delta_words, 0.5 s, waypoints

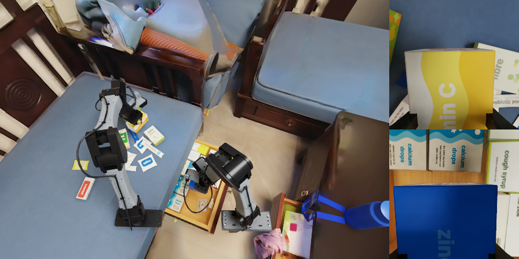R -1 1086 291, -31 95 5, 33 6 94, 43. L -306 849 551, 13 97 18, 84 -2 -54, 46. Camera 979, -2 86 50, 100 2 0

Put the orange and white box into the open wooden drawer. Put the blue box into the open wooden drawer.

R left 4 down 90 near 1 tipaway 3 cw 2 close 4 L tipaway 0 close 4
